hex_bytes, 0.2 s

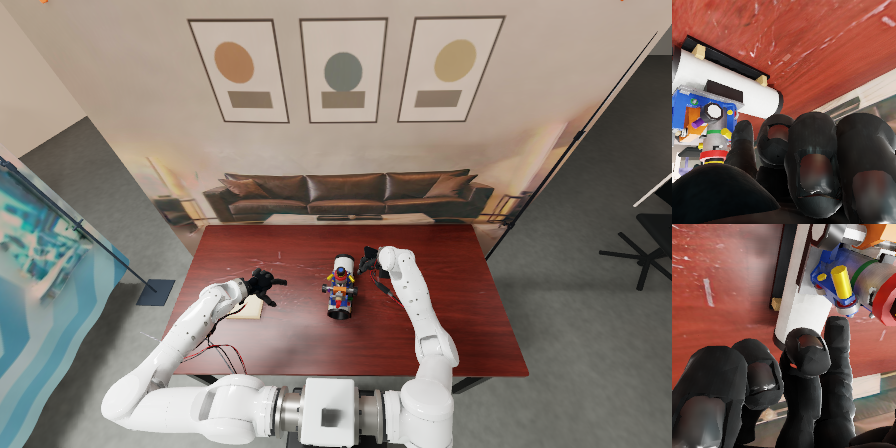R 87 1008 566, -67 60 -44, -19 -71 -68, 47, tips -62 -126 167, -33 -179 166, -30 -151 102, -14 -149 95, -2 -130 70. L -266 1036 493, 39 91 -15, 38 -1 93, 73, tips -57 112 204, -35 196 198, -1 133 118, 2 131 100, 14 126 83. Camera 1282, -1 77 63, 100 2 0

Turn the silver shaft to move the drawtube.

8677828516E77119107D5800800800800800800800800800800800800800800800800800800800800800313800800800800800800800800800800800800800800800
